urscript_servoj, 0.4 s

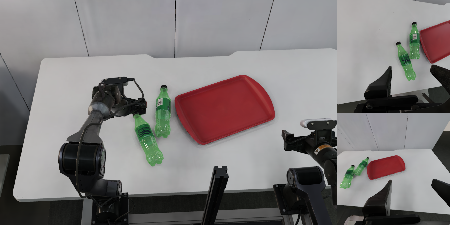R joints 2 0 -28 0 62 1, 111 -304 276, 85 6 -53, 4 -100 -4, 99. L joints -9 71 -46 -10 45 -2, 277 237 211, 39 -18 -91, -5 -98 17, 99. Camera -469 153 1216, 59 -5 -81, -7 -100 0
servoj([0.0327, -0.0004, -0.4869, -0.0040, 1.0888, 0.0188]) # right
rq_move(0) # right
servoj([-0.1531, 1.2425, -0.8048, -0.1739, 0.7794, -0.0385]) # left
rq_move(0) # left

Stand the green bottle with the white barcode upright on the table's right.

servoj([-0.2549, 1.8942, -1.3901, -0.2933, 0.9519, -0.0349]) # left
rq_move(14) # left
